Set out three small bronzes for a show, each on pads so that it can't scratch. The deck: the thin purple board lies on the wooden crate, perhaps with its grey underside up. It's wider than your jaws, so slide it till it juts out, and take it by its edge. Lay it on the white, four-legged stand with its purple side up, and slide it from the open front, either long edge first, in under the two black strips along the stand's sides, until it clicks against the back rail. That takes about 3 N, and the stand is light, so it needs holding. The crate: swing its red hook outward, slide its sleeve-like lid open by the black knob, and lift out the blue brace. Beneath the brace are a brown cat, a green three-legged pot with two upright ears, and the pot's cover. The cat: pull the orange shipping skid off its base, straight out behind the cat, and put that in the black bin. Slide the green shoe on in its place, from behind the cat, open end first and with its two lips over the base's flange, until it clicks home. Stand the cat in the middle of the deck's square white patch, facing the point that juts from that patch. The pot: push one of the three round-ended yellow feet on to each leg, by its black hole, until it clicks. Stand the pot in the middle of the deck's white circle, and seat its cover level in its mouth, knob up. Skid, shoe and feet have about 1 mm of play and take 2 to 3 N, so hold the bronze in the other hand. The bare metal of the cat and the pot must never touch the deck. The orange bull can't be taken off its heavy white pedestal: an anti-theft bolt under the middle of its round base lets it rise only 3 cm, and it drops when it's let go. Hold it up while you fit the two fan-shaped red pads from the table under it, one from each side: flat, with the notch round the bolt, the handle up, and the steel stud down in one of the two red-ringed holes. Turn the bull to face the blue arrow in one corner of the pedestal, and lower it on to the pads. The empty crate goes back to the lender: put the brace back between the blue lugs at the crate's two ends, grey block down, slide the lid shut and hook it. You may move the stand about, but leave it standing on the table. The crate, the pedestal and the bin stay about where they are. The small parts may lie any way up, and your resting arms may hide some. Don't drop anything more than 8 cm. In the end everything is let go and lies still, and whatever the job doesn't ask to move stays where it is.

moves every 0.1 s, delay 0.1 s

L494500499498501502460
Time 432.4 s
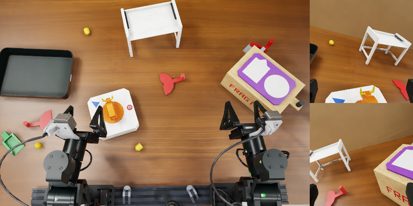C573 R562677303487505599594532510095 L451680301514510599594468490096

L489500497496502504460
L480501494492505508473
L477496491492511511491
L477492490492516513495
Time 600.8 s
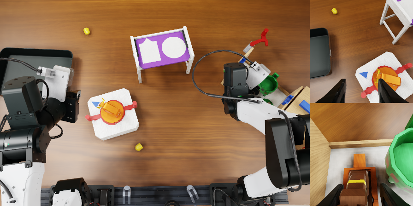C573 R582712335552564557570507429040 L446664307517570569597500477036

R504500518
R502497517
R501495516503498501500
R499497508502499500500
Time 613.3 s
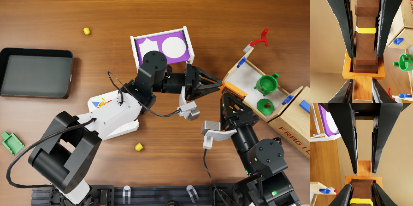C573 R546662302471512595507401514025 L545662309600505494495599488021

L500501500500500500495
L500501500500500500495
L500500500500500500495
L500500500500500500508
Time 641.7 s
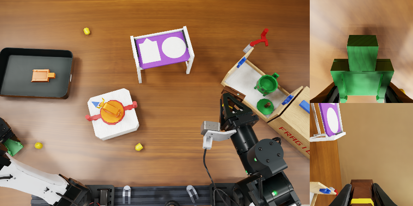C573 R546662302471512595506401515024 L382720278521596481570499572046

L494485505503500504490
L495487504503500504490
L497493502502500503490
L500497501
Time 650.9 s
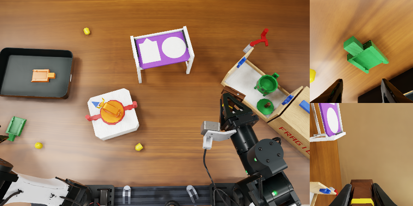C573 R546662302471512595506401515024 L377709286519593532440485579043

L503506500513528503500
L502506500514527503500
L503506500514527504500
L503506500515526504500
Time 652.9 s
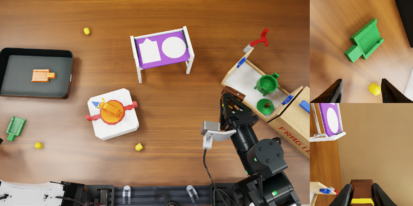C573 R546662302471512595506401515024 L376709278530576558559437551043

L511511501520518510500
L509511501520517512500
L507511501520517513500
L508511501520516514500
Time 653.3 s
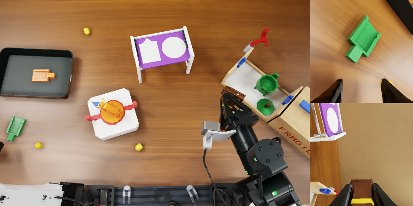C573 R546662302471512595506401515024 L375710276530571564576441529043

L507512502520516515500
L508512502520515515500
L507511502520515516500
L507511502520514516500
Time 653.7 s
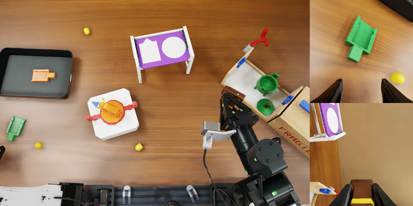C573 R546662302471512595506401515024 L376711274529566570588453508043

L507512502520513517500
L505510502519512517500
L503507502517510516500
L502505503515508513500
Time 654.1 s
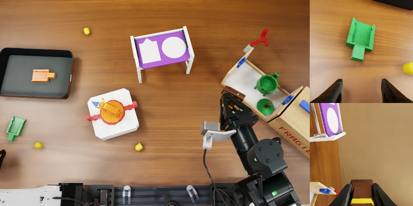C573 R546662302471512595506401515024 L374713273526561575596473489043

L503505503515508514500
L503507503515508516500
L504507504513506511500
L507507505510503504500
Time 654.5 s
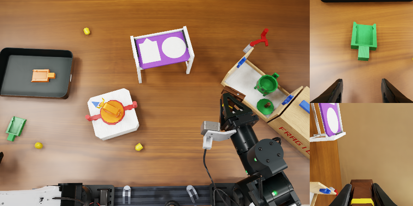C573 R546662302471512595506401515024 L373712272522558579597494478043

L508507506507501499500
L508507506506499496500
L508507505506499495500
L508507505505498495500
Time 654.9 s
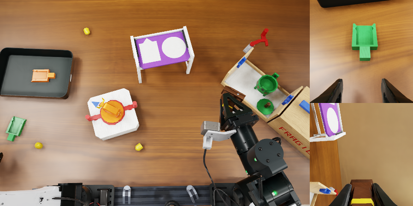C573 R546662302471512595506401515024 L373713272521556580597500475043

L507506504504498496500
L504502503503499497500
hold
hold
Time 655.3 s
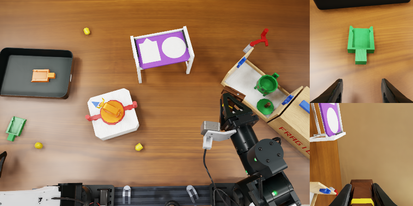C573 R546662302471512595506401515024 L374714273522552582597497476043

hold
hold
hold
hold
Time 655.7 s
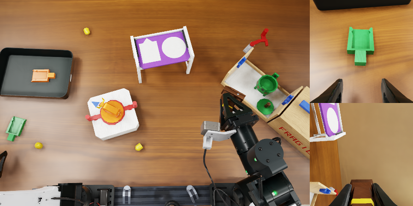C573 R546662302471512595506401515024 L375714273522551583597496476043

hold
hold
L502503506
L505506513500502499500
L507510519500502499500
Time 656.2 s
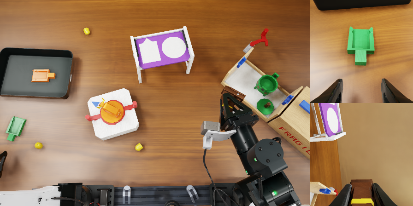C573 R546662302471512595506401515024 L374714273522552583597497476043

L509512524501502499500
L511513525501501497500
L512513525502499496500
L511511523501499495500
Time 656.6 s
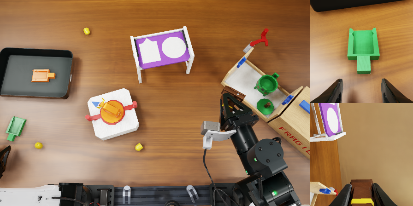C573 R546662302471512595506401515024 L375718279521552583596502474043

L511509521501499494500
L509507518500499495500
L510507516500499495500
L509505513500499495500
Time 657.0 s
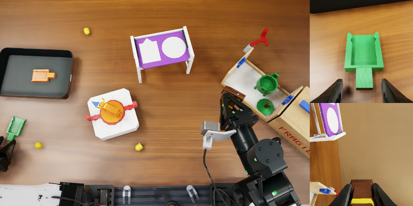C573 R546662302471512595506401515024 L377721284521551583597502474043

L508503511500499495500
L504502505500499497500
L502501501501498498500
L502501501
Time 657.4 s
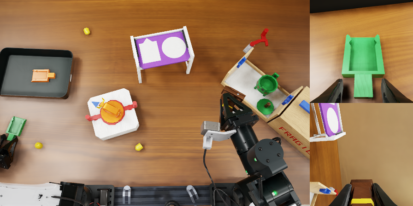C573 R546662302471512595506401515024 L377722286521551583597500475043

L503501502
L503501502
L503501502
L503501502500500498466
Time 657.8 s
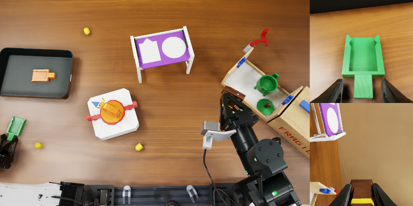C573 R546662302471512595506401515024 L377722286521551584597501475043

L503501502500500498466
L502500502500500499485
L501500501500500499492
L501500500500500500492
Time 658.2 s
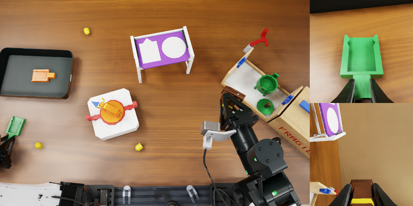C573 R546662302471512595506401515024 L377722286521550584597500476018

L501500500500500500492
L499489500500500502490
L496477500500500504490
L497474500500500503490
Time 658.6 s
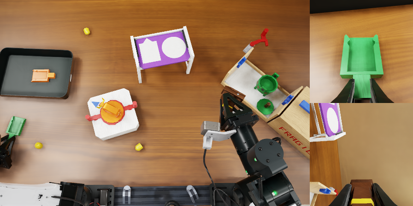C573 R546662302471512595506401515024 L378722286521550584597499476018

L498474500500500501490
L497481500
L494486500500500504490
L491487501500500505490
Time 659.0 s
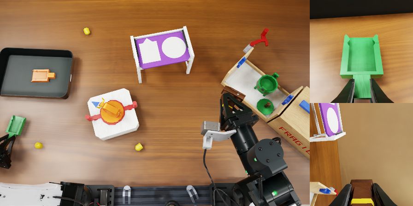C573 R546662302471512595506401515024 L380718286523550584597495476018

L491487501500500505490
L491488501500500505490
L491488501500501506490
L491489501500501505490
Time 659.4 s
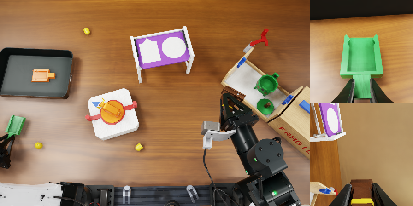C573 R546662302471512595506401515024 L379717286523550584597495476018

L494494500500501504490
L498498500
hold
hold
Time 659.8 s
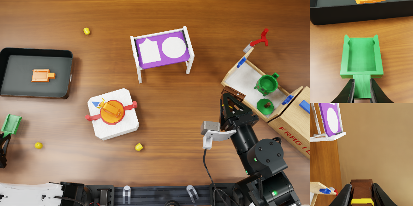C573 R546662302471512595506401515024 L378715286521550584597498476018

hold
hold
R489506500498496498490 L510499502501502500490
R479512500496493496490 L521498505503504500490
R482511501497495497490 L533491511506507500490
